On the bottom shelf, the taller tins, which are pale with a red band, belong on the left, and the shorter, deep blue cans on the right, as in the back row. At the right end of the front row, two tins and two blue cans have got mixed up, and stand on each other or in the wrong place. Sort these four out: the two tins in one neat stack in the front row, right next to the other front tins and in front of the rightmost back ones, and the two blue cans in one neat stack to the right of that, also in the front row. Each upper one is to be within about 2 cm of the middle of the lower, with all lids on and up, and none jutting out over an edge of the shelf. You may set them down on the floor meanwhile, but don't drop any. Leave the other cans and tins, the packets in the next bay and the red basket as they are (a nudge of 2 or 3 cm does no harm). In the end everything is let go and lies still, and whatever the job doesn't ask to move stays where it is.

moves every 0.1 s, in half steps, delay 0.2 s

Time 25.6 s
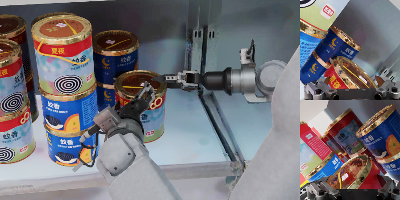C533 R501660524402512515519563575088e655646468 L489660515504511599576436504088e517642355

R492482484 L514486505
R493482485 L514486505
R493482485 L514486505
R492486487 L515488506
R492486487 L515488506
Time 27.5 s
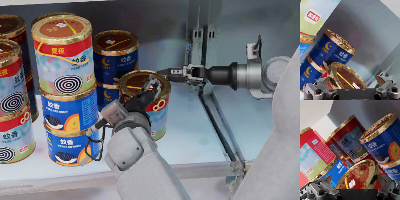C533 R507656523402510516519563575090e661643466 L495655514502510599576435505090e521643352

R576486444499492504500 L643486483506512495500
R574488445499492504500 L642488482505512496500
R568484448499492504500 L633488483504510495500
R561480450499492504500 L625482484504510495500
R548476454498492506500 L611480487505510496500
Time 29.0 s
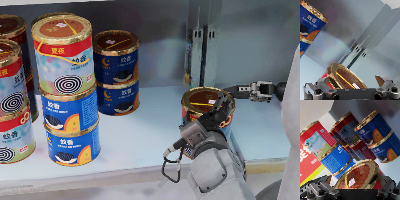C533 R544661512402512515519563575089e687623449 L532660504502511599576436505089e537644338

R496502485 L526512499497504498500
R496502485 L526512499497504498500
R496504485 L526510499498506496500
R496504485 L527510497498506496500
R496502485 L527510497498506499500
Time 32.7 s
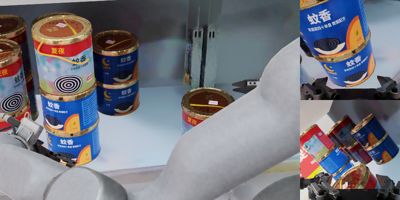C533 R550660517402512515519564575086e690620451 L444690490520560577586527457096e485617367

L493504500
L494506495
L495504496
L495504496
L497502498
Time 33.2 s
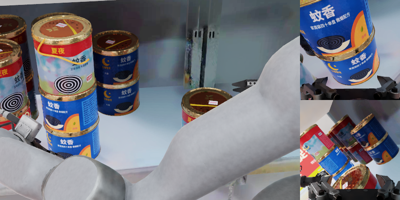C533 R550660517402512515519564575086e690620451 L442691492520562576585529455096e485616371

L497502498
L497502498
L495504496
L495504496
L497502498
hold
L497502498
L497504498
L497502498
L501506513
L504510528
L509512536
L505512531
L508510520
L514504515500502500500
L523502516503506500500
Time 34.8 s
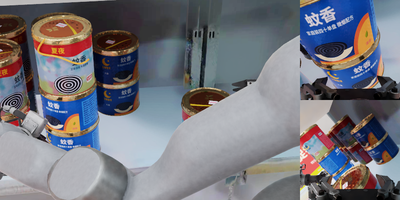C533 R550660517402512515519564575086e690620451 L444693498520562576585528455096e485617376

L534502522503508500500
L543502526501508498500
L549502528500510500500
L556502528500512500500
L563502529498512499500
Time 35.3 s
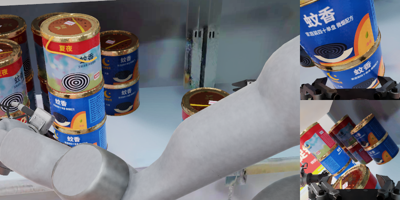C533 R550660517402512515519564575086e690620451 L450693502523561576583529452097e486617379

L569502531500514497500
L575502530501516498500
L578504529500516500500
L578504525500514500500
L578504522500514500500
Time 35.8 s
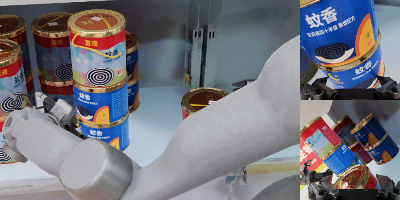C533 R550660517402512515519564575086e690620451 L464692509531561573577529443097e487619382

L573506518500514500500
L549504514501510498500
L541506508500508497500
L535506506498506499500
L537504507498506499500
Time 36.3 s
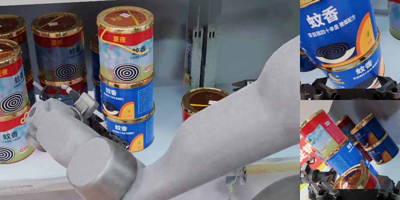C533 R550660517402512515519564575086e690620451 L479692514538561570571529436097e489620384

L534504507
L531504505500506500500
L525506503
L525504503
L526504504501504498500
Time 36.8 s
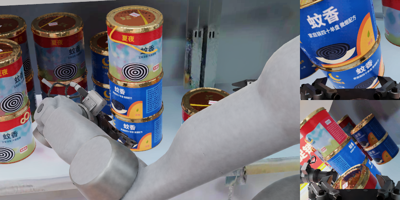C533 R550660517402512515519564575086e690620451 L484692515540561568569529434097e489620385

L523504502
L519506501498504499500
L519506501
L516504502
L512504501
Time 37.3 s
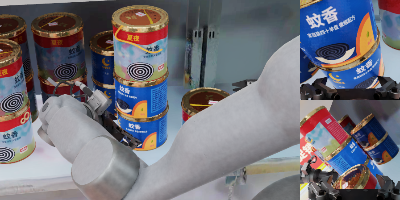C533 R550660517402512515519564575086e690620451 L487692516541561567568529432097e490621385

L510504500
L510504500
L510504500
L509504501
L509504501
L507504500
L506504499
L506504499
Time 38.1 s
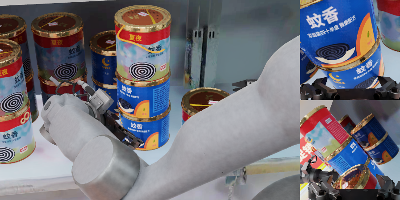C533 R550660517402512515519564575086e690620451 L488692516542561567567528432097e490621386

L506504499
L504504498
hold
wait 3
L506502499500500500488
L512502501500500500488
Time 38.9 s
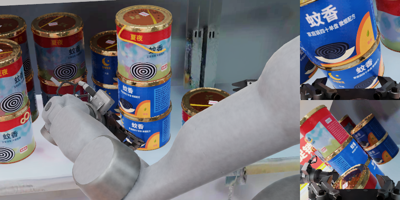C533 R550660517402512515519564575086e690620451 L489693516542561567567528432097e490621386

L519500501500500500491
L523500502
L518498503
L513498502
L501498498
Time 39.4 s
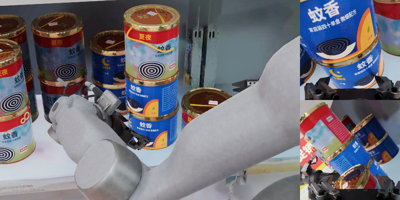C533 R550660517402512515519564575086e690620451 L494693517542561567567528431087e491622384

L492496494
L481494479
L471490464
L471486464501490491500
R500502500 L480480473504482481500
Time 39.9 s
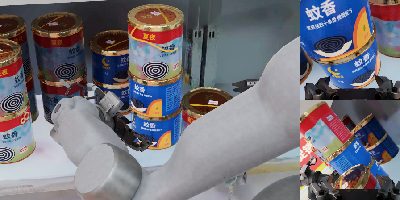C533 R550660517402512515519564575086e690620451 L494693513543561566567528431086e491623381

R500504500 L490478470503478475500
L490474466503474472500
R498502499498500499500 L497466466504472471500
R498504499 L505462466505472469500
R497502498 L512458469505472469500
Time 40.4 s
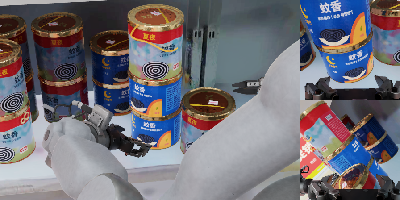C533 R550661517402513515520564574086e690620451 L493689504543551574582512444086e493626368

R497502498 L516458472505472469500
R498504499498500499500 L523456475505472469500
R498504499 L525456476505472469500
R498502499 L531454478505472469500
R498502499498500499500 L533456482505472469500
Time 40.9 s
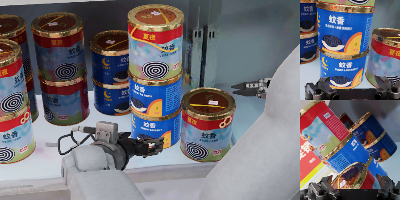C533 R550662517402514515520564574086e689621451 L500679496535534587594483469086e503631348

R498504499 L538456485505472469500
R498502499 L538458488503472468500
R497502498498500499500 L543462492503474468500
R498504499 L542462496505474469500
R497502498 L542468501506476472500
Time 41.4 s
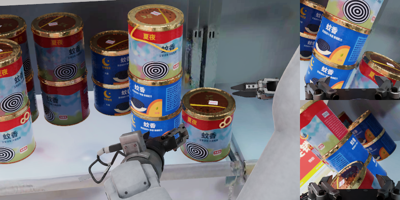C533 R550663517402515515521565573086e689621451 L511671492522524595590458490086e516634335

L538474503503478475500
R498502499497500500500 L526480504502480480500
L521482505503484482500
L509490504501488488500
R498502499 L502494504500490493500
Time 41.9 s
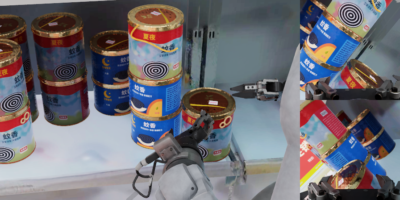C533 R549663517402516515522565572086e689621451 L522665492508517598578437505086e531638330

L494496501501494496500
L492498501
L487500501
L487502501
L487500501
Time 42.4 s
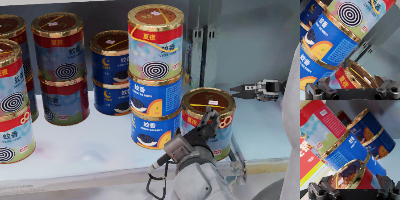C533 R549664517402516515521566572086e689621451 L525664493504516599573432508086e536640329

L487500501
L487500501
L487500501
L487500501
L490500500
L493502500
L496502499
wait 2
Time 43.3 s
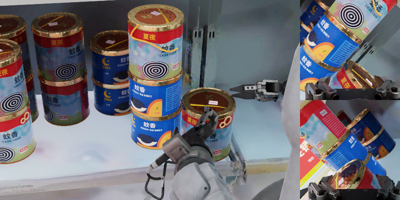C533 R549664517402516515521566572086e689621451 L524664493504516599574433508086e536640330

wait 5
R496500495 L511500515
R491500491 L523500529
R487498488 L536498539
R483494485 L536500539
R478494479 L533500533
R473494476 L531500525
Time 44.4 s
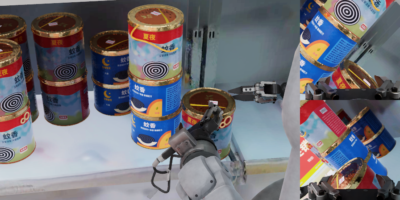C533 R547664515402516515522566572086e688622451 L528664500503516599574433509086e537643335

R478490476499496502500 L531496515501502498500
R484488478499494502500 L533492509502504497500
R486486478499494504500 L534488507502506497500
R483480473499492504500 L540482509505508496500
R483468473498492506500 L539468508505508496500
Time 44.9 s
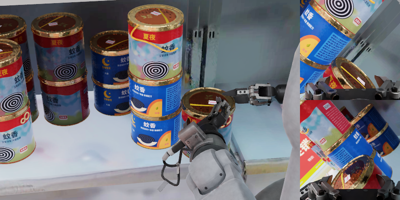C533 R544664512402516515522566572087e687623450 L532664503503516599574433509087e539645338

R484456471500492507500 L537456507505508496500
R490446473501494506500 L531446498507506497500
R496444472501496506500 L524444490506504499506
R493458475501496506500 L524460495504504498500
R491474481 L522474501505504496500
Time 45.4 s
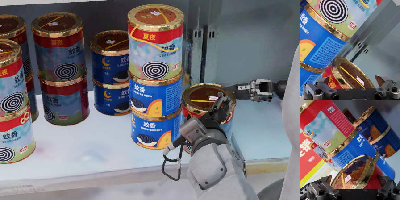C533 R544659511402516515522566572089e688622449 L532659502503517599574433509089e539644337

R490480483 L522482504505504496500
R490480483 L522482504504504498500
R490480483 L522482504504504498500
R490480483 L522482504504504498500
R489480485 L522482504504504498500
R489482485 L522482504504504498500
R489482485 L522482504504504498500
R489482485 L522482504504504498500
R489482485 L522484504504504498500
R490482483 L522484504505504496500
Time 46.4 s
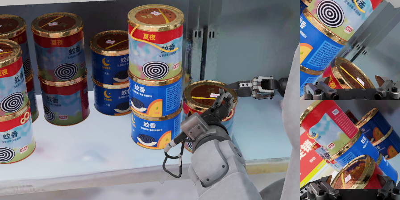C533 R545658511402516515522566572089e689621448 L532658501503516599574433509089e539644336

R490482483 L522484504505504496500
R489482485 L522484504504504498500
R489482485 L522484504504504498500
R490482483 L522484504504504498500
R482478470499494504500 L525480496505506496500
R476476455499492504500 L528478488506508495500
R465474435498492506500 L514478471505506496500
R458474422498492506500 L505476456505506496500
R443474409498492506500 L488476442505504496500
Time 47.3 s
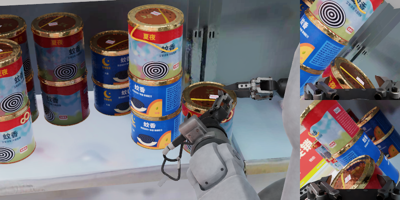C533 R543658508402516515522565572089e689621447 L531658499503516599574433509088e538642333

R431472401497490508500 L475476435507502497500
R413470405497490508500 L459474441507502497500
R405470413497492508500 L449476448505504496500
R395468426496494509500 L437476464506506499500
R391470436495494506500e434560519 L432482478504508498500
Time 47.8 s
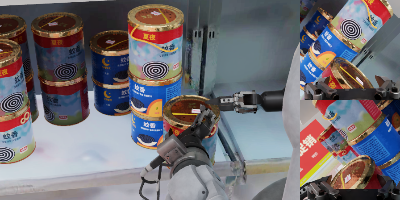C533 R527658491402517513521565573089e681629444 L515657481501516599573432510088e532632320

R387470448495496506500e426562530 L429482493504510498500
R388472453497496508500 L426482503504512498500
R387476462495498506500 L428484514504514498500
R386476467495498506500e406552531 L428484522504514498500
R387476472495500506500e407544543 L430484528505514496500
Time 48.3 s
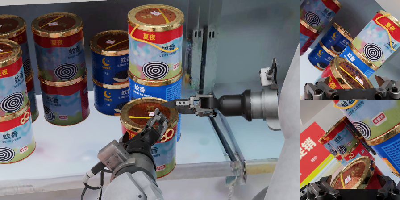C533 R504656488403516517523565572089e664642447 L492656478505516599574433507088e521628320

R390478475498500506500 L435488535505516496500
R391482480496500505500 L438492544505518496500
R390480485496500505500e399524533 L439492547505518496500
R393482487496500505500e403518546 L444496553505516496500
R396486486499500504500 L450500555504518495500
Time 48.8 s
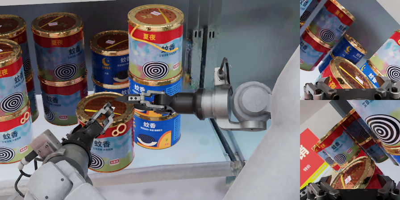C533 R478654493405516525529566569089e640652453 L466654483514516598575433500089e506628336

R406492486499500504500 L460506555504518495500e442482597
R413490484498498506500e424500536 L467504555505516496500
R426496483498496506500e439496550 L484512553504514495500
R434498479501494506500 L494514550504514495500
R449504475500494503500 L510520544504514495500
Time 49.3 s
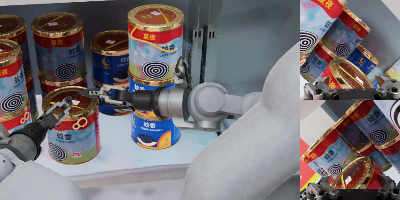C533 R457656501407515534534567566089e618654463 L443657494521515597575434494089e492623359

R455502470499494504500e469492536 L516516539504512495500
R469500468499492504500e483492547 L522512528504508498500
R482504470503492502500 L524510518504508498500
R495508476502494501500 L526510512502508497500
R499508482500496500500e505492538 L520508507500504497500
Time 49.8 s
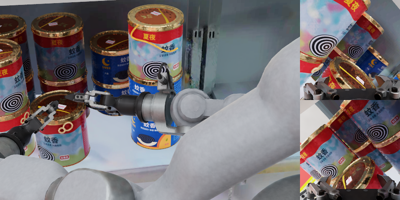C533 R451662503408516535536566565089e612652471 L438663497523516596574434493089e488620372

R497502483e503492537 L521504508
R494500481503494500500 L521502508
R494498481 L521502508
R494496481 L521504508
R494496481 L521504508
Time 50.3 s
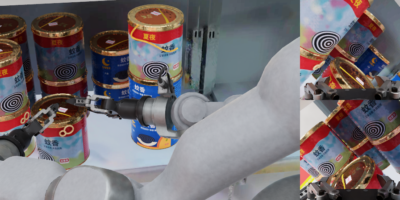C533 R451664503408516535537566566088e613651476 L438664496524516596574433493087e488620374

R494496481 L521502508
R494496481 L521502508
R494496481 L521504508
R494496481 L521504508
R494496481 L521502508
R494496481 L521502508
R494496481 L521504508
R494496481 L521504508
R504500491 L507502500500502500500
R513502502501498498500 L493502493
R520498502e521492532 L486498485
R524492505e525490540 L482498484
R525482489503496502500 L502492474500498503514
R529478474505496504500 L517486463502496504500
R547468460506494505500 L544472450505494504496
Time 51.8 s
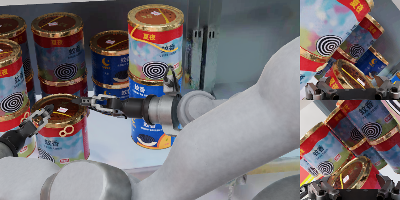C533 R456663503407516534536566566086e619650481 L435662493523516596574434493088e488619369

R561458453506490505500e566490525 L562460449508494503491
R583448457509488504500e588482532 L586448443511496505492
R598442460511488505500 L596440443513494507500
R610444468511488505500 L607438452510494507500
R611438479511490508500 L611438462510494507500
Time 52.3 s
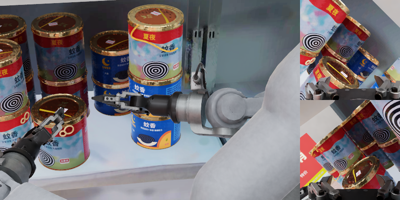C533 R471654493405511528529563572086e633648485 L445655479515511598577436496086e496623344

R613436498511492508500 L612436478513498507500
R612438505511494508500e618434521 L611440487513500507500
R611436521514498508500e613428515 L603438508513502509500
R606436530514502508500 L600438523513504509500
R589434545515508511500 L583438546514510508500
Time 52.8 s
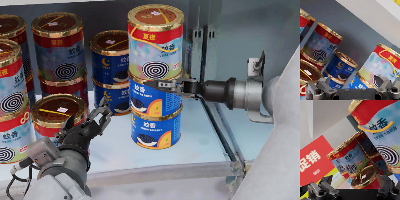C533 R499640490403503523520558579086e661635491 L470640471508503600581442495085e508620321

R574438548516512509500 L569442562514516508500
R550444551514518508500 L545446577513520507500
R532448551513522507500 L531454584511524505500
R517460542511520505500 L512466575511520505500
R505466534508516506500e495524469 L503478564508516503500
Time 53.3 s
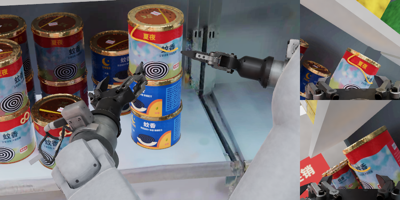C533 R518626503406493534526549583086e678621494 L487625486521492597583449478085e508625328

R500476524505512504500e493524473 L502490546504512501500
R501484518503510502500 L501492533503508502500
R500488507 L503502517
R499492502 L503500507
R500496500 L504504501
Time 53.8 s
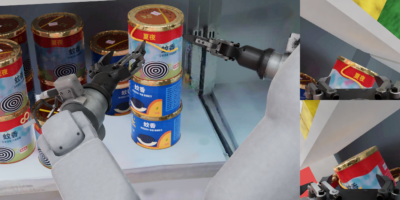C533 R519620510411488545535545582086e677625489 L488619498533488594582454465085e501629345

R500496500 L504502501
R500496500 L504502501
R500496500 L504502501
R500496500 L504502501
L503502502
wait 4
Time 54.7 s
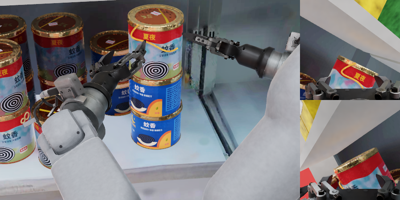C533 R519620510411488545535545582086e676626488 L488620499533488594581454465085e500629348

R498494506502504501500 L502494514501506498500
R498490513502508501500 L503490527503510500500
R494486523503514502500 L501484543506512502500
R487480528506516502500 L503484554506516502500
R483484530503516502500 L505482558504516501500
R483484527503516502500 L504484552503512502500
R485490521502514501500 L505490541502510501500
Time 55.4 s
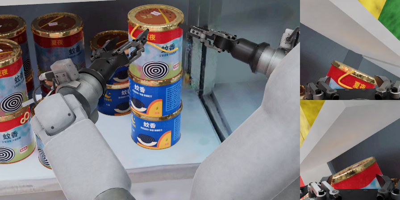C533 R518615515417484553543542580086e672631486 L491615508544484588577456453085e497629359

R487492515502510501500 L505492531503508500500
R476500505 L518500520
R465506497 L531506512
R474508491 L539504504500504500500
R487506491498498499500e491510486 L539500501501508498500
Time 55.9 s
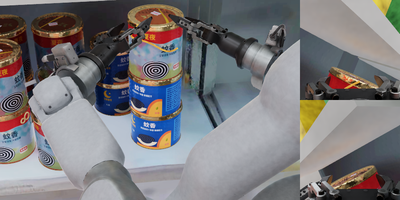C533 R512612519422482559549540577086e663639482 L495613517550482585574458447085e494627371

R487502483500494500500 L544496500501510498500
R487500481500494500500 L552492500502512497500
R489490482500494500500 L549482501504512498500
R489480482502494501500 L549470501504512498500
R491472486500494503500 L537464497503508500507
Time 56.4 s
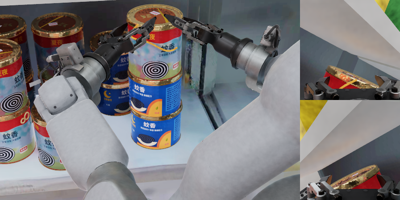C533 R511612520422482560550541576089e660641481 L495613517550482585574458447089e495628371

R493466485 L525458493504506501500
R493476485 L526466492506508499500
R494486488 L528476496506508499500
R493492490 L528482496504508498500
R493492490 L528482496504508498500
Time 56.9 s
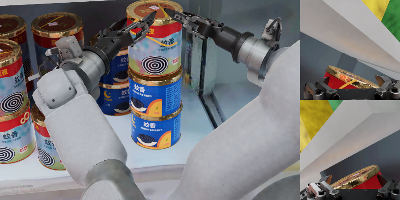C533 R511608519422482559549541577089e659641481 L495609517550483585574458447089e494627371

R493492490 L528484496504506501500
R493494490 L528484496504506501500
R493494490 L528484496504508498500
R494494488 L527486497504508498500
R494494488 L527486497504508498500
R493494490 L528484498503506500500
R493494490 L528484498503506500500
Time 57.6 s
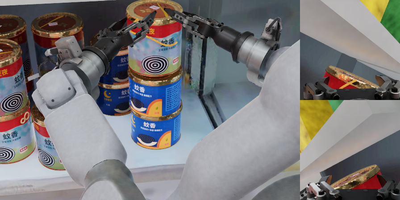C533 R511608519422482559549541577089e659641481 L495609517551482584574458447089e494627371

R494494488 L528484498506506499500
R494494488 L528484496506508499500
R494494488 L528486496504508498500
R494494488 L528486498503506500500
R493494490 L528484498503506500500
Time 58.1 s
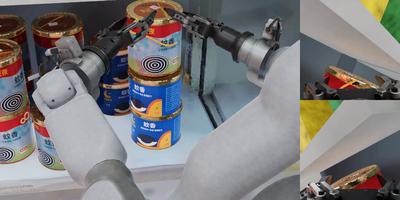C533 R511608519422482559549541577089e659641481 L495609517550482585574458447089e494627371

R494494488 L528484498503508500500
R494494488 L528486496504508498500
R494494488 L528486496504508498500
R494494488 L528486498504506498500
R494494488 L528486498504506498500
